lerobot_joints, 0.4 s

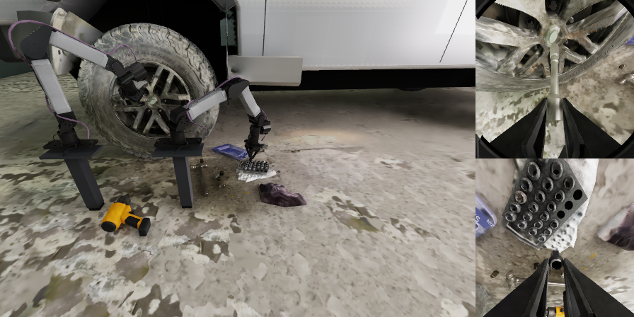R joints -55 163 106 -39 -2 9, 252 -582 131, -3 10 -99, -90 -44 -2, 21. L joints -54 88 56 -35 -42 -20, 283 30 467, 71 15 -69, -24 -87 -43, 22. Camera -878 -454 789, 86 -4 -51, -4 -100 0
{"right_j1.pos": -54.6, "right_j2.pos": 162.6, "right_j3.pos": 105.9, "right_j4.pos": -38.9, "right_j5.pos": -2.0, "right_j6.pos": 8.5, "right_grip.pos": 23, "left_j1.pos": -53.9, "left_j2.pos": 87.7, "left_j3.pos": 55.8, "left_j4.pos": -34.8, "left_j5.pos": -41.6, "left_j6.pos": -20.3, "left_grip.pos": 24}

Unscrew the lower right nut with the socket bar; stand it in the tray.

{"right_j1.pos": -55.5, "right_j2.pos": 167.6, "right_j3.pos": 109.8, "right_j4.pos": -32.7, "right_j5.pos": -0.4, "right_j6.pos": 6.3, "right_grip.pos": 0, "left_j1.pos": -51.1, "left_j2.pos": 90.7, "left_j3.pos": 62.3, "left_j4.pos": -42.7, "left_j5.pos": -48.6, "left_j6.pos": -21.6, "left_grip.pos": 0}
